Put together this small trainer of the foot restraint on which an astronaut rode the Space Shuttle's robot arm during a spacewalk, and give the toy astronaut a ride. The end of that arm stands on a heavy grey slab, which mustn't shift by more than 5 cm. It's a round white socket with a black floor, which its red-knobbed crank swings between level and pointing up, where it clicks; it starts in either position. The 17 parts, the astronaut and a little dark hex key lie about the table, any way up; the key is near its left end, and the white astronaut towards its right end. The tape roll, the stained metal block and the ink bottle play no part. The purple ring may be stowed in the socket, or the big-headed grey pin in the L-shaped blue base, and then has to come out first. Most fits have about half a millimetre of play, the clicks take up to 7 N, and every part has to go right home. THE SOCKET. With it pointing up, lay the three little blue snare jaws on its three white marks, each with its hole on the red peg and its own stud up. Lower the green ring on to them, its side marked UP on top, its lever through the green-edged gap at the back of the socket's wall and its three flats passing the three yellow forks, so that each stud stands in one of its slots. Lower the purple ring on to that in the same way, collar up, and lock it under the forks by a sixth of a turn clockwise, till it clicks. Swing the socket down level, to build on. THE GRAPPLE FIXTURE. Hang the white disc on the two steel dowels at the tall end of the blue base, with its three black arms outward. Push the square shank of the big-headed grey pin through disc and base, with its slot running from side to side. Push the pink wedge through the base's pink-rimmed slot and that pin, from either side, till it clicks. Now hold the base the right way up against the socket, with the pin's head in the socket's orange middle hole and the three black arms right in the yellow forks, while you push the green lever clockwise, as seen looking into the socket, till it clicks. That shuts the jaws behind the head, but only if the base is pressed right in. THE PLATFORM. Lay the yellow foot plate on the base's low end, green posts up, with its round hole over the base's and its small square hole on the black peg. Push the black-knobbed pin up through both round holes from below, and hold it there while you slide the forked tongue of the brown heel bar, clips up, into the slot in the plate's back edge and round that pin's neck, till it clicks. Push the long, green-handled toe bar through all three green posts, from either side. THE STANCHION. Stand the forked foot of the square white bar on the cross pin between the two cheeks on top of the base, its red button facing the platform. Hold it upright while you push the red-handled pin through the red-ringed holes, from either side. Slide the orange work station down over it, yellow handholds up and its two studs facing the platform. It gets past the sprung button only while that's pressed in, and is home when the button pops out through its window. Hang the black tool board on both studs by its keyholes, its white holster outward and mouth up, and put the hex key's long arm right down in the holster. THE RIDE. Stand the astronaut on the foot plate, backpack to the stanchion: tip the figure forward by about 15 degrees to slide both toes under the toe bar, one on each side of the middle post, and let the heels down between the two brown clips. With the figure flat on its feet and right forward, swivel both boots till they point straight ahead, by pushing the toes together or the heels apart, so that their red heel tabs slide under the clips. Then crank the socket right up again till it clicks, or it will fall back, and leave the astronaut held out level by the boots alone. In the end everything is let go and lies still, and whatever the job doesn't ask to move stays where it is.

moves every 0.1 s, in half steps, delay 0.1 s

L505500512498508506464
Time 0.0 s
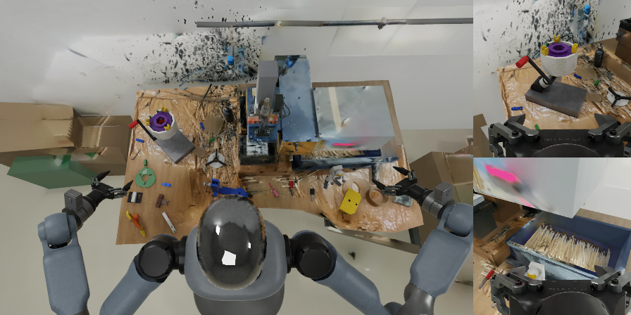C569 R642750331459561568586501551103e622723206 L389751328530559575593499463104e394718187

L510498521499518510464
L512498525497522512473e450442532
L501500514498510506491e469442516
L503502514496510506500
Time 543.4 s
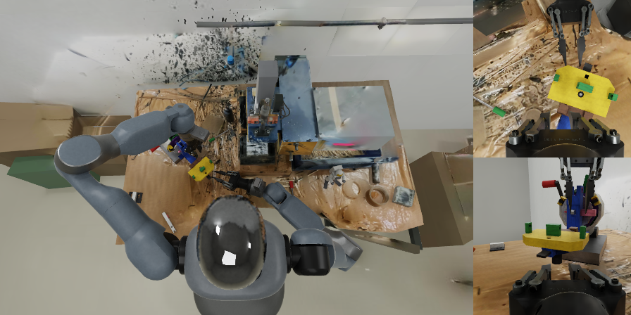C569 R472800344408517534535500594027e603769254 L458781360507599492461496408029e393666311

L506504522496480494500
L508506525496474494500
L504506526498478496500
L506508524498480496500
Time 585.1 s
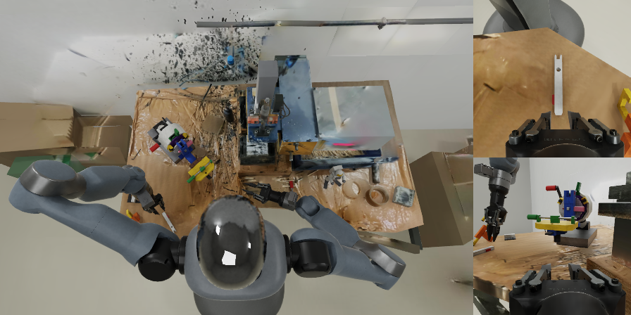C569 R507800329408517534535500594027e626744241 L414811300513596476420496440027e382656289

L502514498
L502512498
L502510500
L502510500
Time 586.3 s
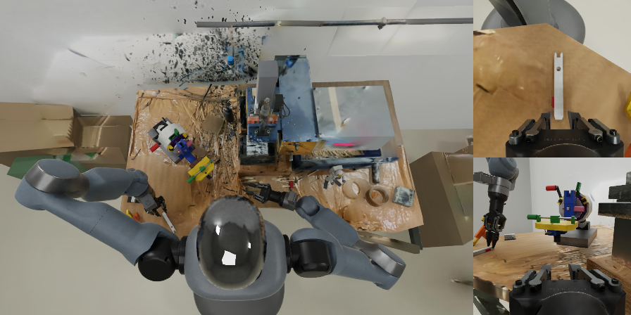C569 R507800329408517534535500594027e626744241 L414818298513596476420496440027e380661291

L502508500
L502508500
L500506500
hold
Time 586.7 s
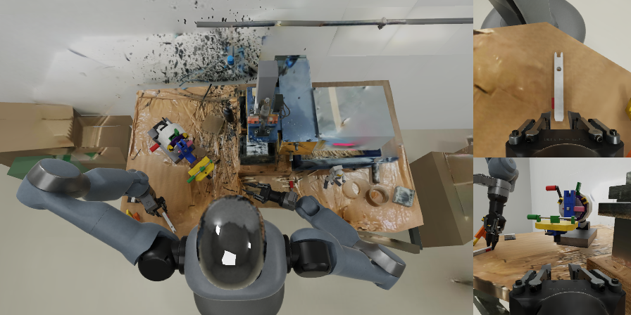C569 R507800329408517534535500594027e626744241 L414819298513596476420496440027e380662292

hold
hold
L500500502500502500473
L500500502500502500473
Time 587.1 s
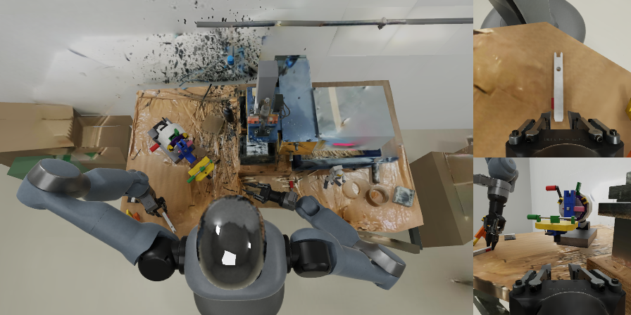C569 R507800329408517534535500594027e626744241 L414819298513596476420496440023e380662292

L500500500500500500482
L500500500500500500487
L500500500500500500487
L500500500500500500487
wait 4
R506498494504496498500 L500488500
R511494487508492493500 L500476500
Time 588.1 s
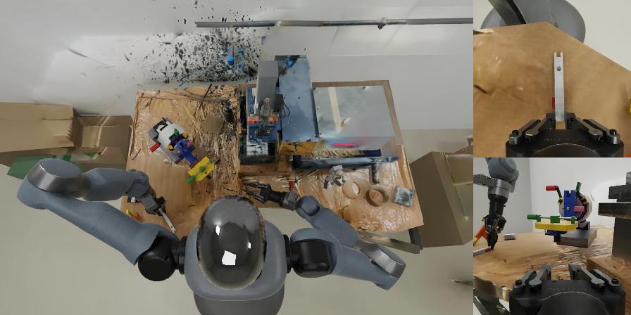C569 R507800328407517533534499594027e627743241 L414818298513596476420496440014e380661292

R513494487507490489500 L502468500
R513492485507490491500 L502468498
R513492485509490491500 L502468498
R515492483511488489500 L500480500
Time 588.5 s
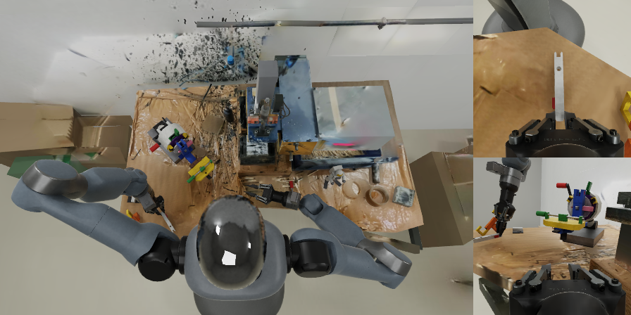C569 R510799326407522528527491596027e630738242 L414812298513596476420496440014e382657289

R517490481511486487500 L500494500
R521488480511486485500
R513490487507490489500
R513492485509490489500
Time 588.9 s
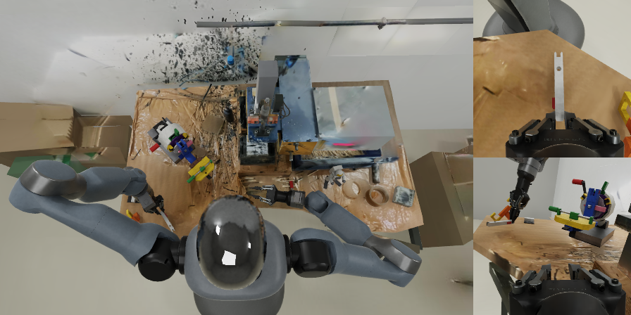C569 R514797322407529522517482597027e634731244 L415812298513596477420496440014e382655289

R519494483513486487500
R523490484513484485500
R521492484513484485500
R521490486515484485500
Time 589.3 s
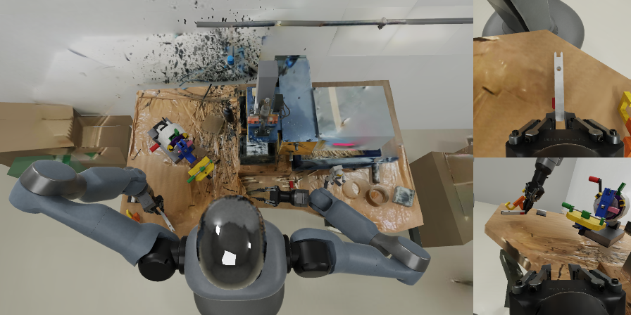C569 R517796319408536516506474596027e636725246 L414812298513596476420496440014e382655289

R521492488513484485500
R521492488513484485500
R523492490515482483500
R519492490513484485500
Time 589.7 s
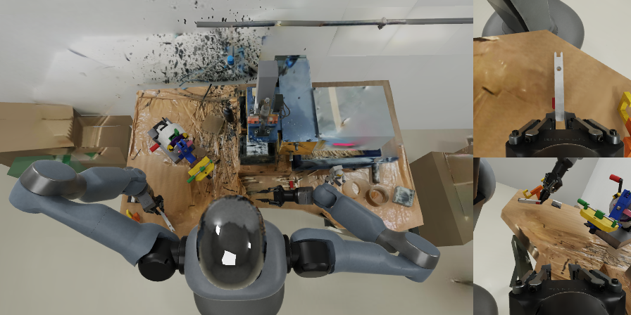C569 R522796316411545509491465593027e639717249 L414812298513596476420496440014e382655289

R519492492513484485500
R523494490515482483500
R520492494513486487500
R520492494513486487500
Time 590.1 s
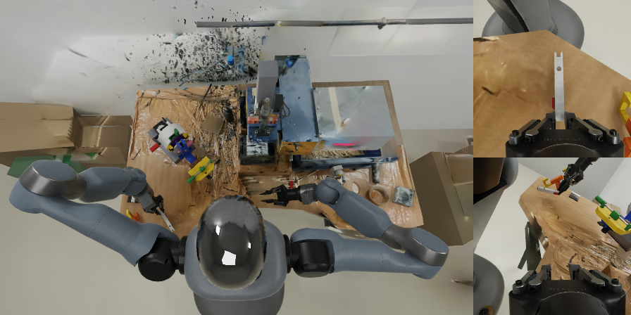C569 R527795314416555503476458588027e640709251 L414812298513596476420496440014e382655289

R524496494515482483500
R518494497513484487500
R518494499513484487500
R526498498517482481500
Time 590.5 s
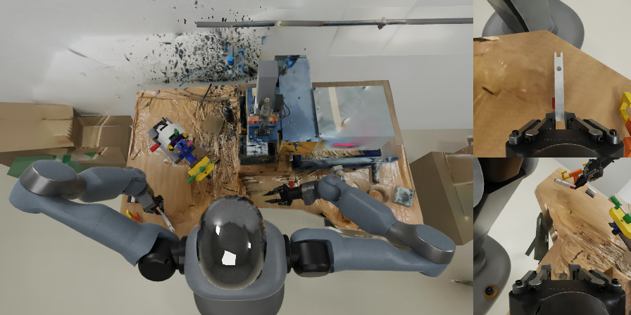C569 R532794313423564499460453579027e641702253 L414812298513596476420496440014e382655289

R520496500513486485500
R518496499511486487500
R526498500515482483500
R518496503513486487500
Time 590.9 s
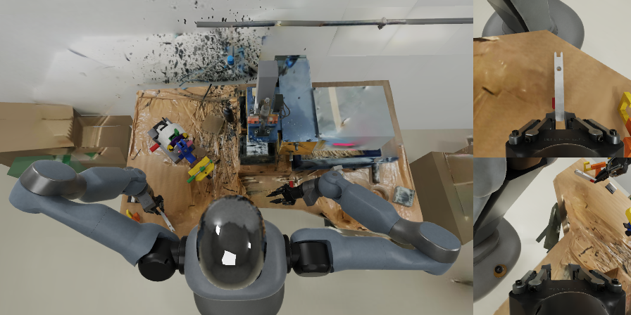C569 R536794313431572498448452570027e641698254 L414812298513596476420496440014e382655289

R516496503513486487500
R524500504515482483500
R519498507513484485500
R517498507513486487500
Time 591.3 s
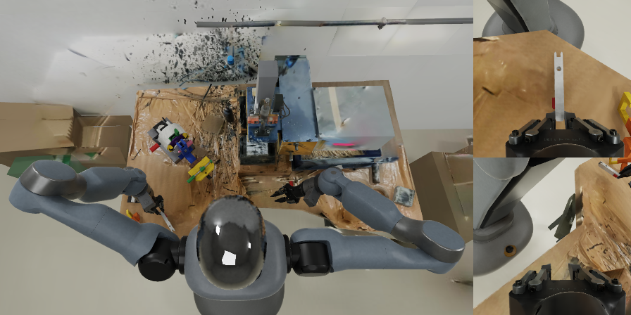C569 R541795313440580498435452559027e641695255 L414812298513596476420496440014e382655289

R521500508515482485500
R519498507511486487500
R515498509511486487500
R523502510515482483500
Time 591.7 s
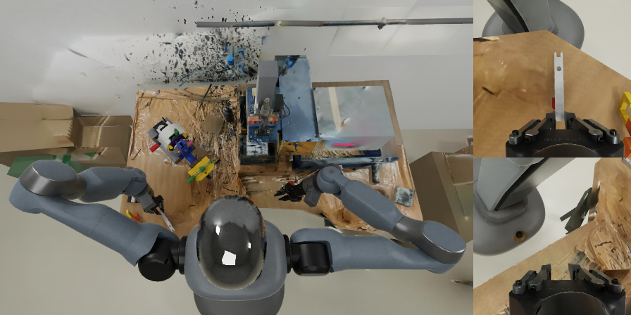C569 R546795314449586499424455547027e641695255 L414812298513596476420496440014e382655289

R515498511513486487500
R517500511513486487500
R519502515515482485500
R517502513513484487500
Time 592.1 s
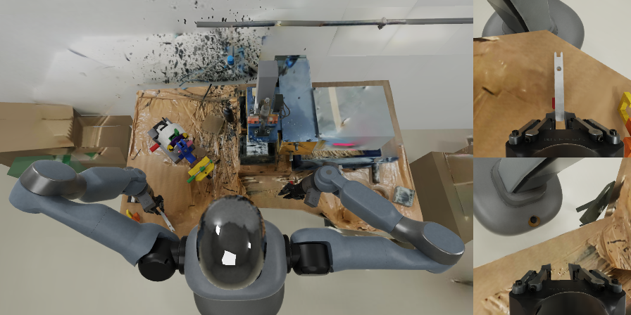C569 R551796316459591502414461534027e641697254 L414812298513596476420496440014e382655289

R513502513511486489500
R519504515513484485500
R517502517513486487500
R515502517513486487500
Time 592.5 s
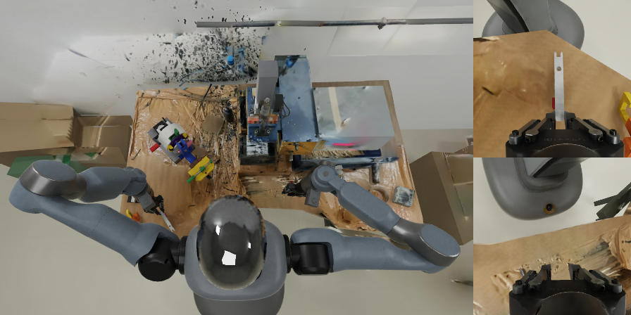C569 R555797319469595506407468521027e641702254 L414812298513596476420496440014e382655289

R519504519513484485500
R515504517513484487500
R515506517513486487500
R515506517511486487500
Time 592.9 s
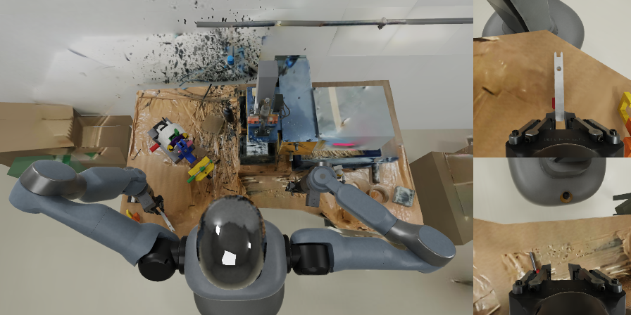C569 R560798323478597513403477508027e641706254 L414812298513596476420496440014e382655289

R515506517511484487500
R509504513507490491500
R507506512506492494500
R511506517509490491500e501502508
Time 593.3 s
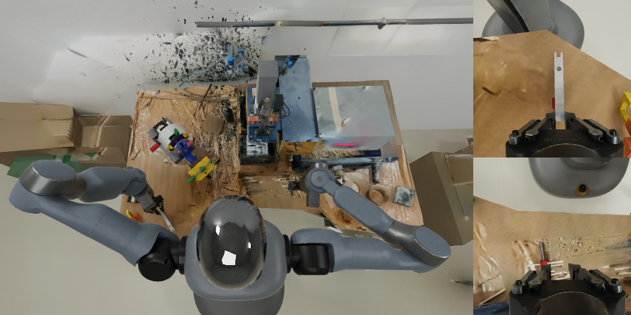C569 R563799327486597518401486497027e640710254 L414812298513596476420496440014e382655289

R513506517509490489500e501496510
R513504515507490489500
R509504511506492494500
R503508510504496498500
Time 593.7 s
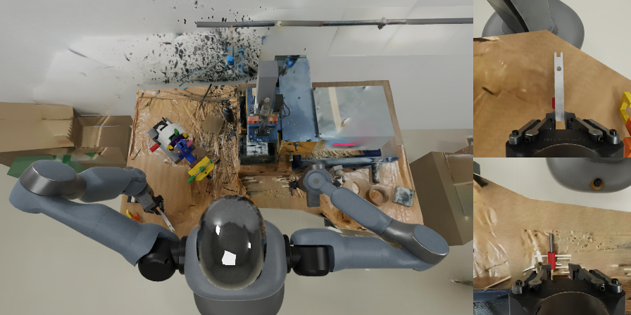C569 R566800330491597523401493490027e640711255 L414812298513596476420496440014e382655289

R502514506502498498500
R502516506502498498500
R502514504e501500510
R502512504500498498500e501496512
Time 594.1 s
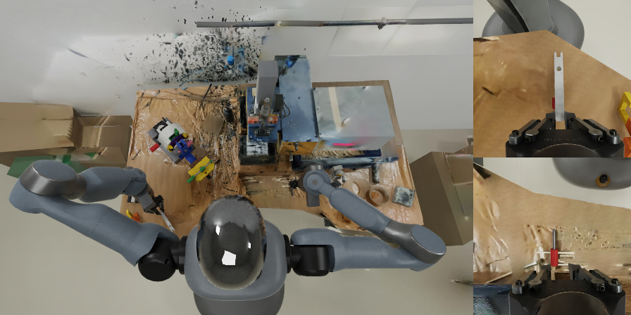C569 R567802331492597524401495488027e640713255 L414812298513596476420496440014e382655289

R507508510
R503508508502498498500
R500508506
R500510504502498498500
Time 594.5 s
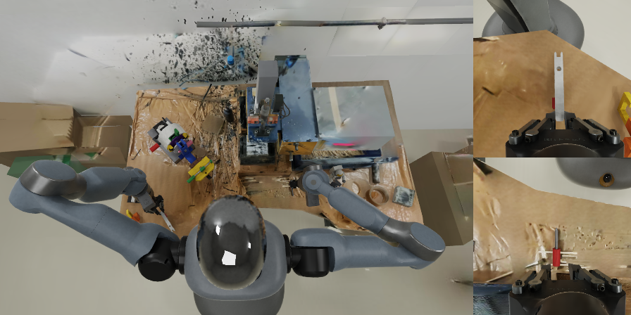C569 R567804333493597525401497486027e640713257 L414812298513596476420496440014e382655289

R502510504
R500510502500498498500e501492510
R502510504e501490512
R505506508502498498500
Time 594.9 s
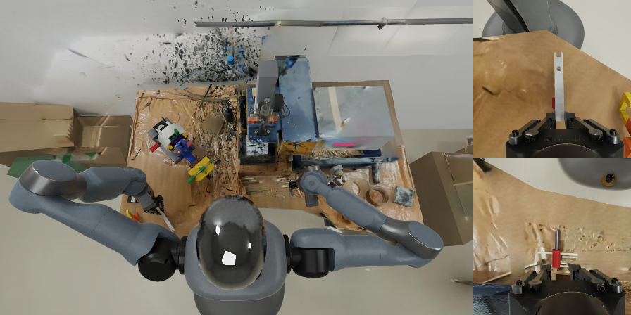C569 R567806333494596526401498485027e639714258 L414812298513596476420496440014e382655289

R504508506
R502508506502498500500
R502510504
R500508500
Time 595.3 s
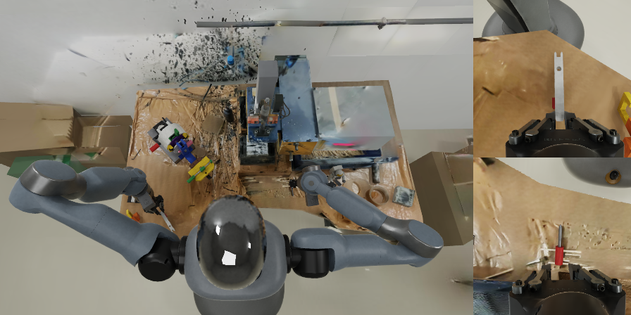C569 R568807335495596527401499483027e639713258 L414812298513596476420496440014e382655289

hold
hold
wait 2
R498518504500504498500
R497532508500508496500
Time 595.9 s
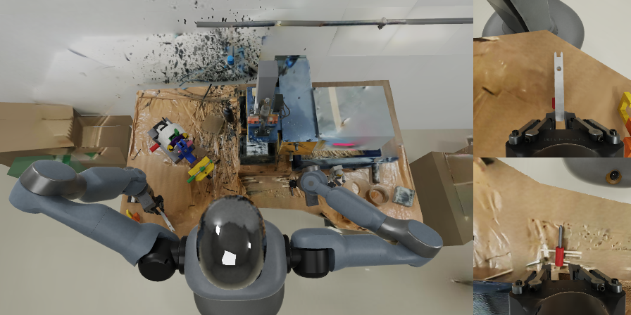C569 R568808335495596527401500484027e639715259 L414812298513596476420496440014e382655289

R494526506498506498500
R496520506
R499518510e499500514
R498520506500502500500e499496516
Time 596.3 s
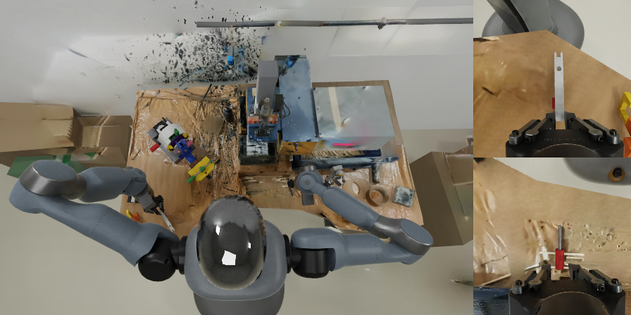C569 R567814336497596526401500487027e637721261 L414812298513596476420496440014e382655289

R505514508
R502510506
R498508504
R498510504
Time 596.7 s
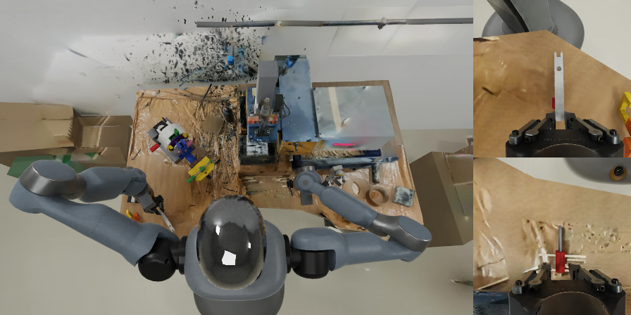C569 R567816337498596527401501488027e637721262 L414812298513596476420496440014e382655289

R498512504
R500508502e501488512
R500506500e503484514
R504502506
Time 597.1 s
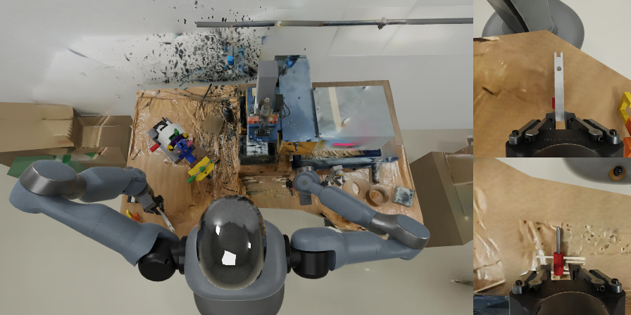C569 R567818337497596526401501488027e637722264 L414812298513596476420496440014e382655289

R502502504
hold
hold
hold
R500500502500500500473
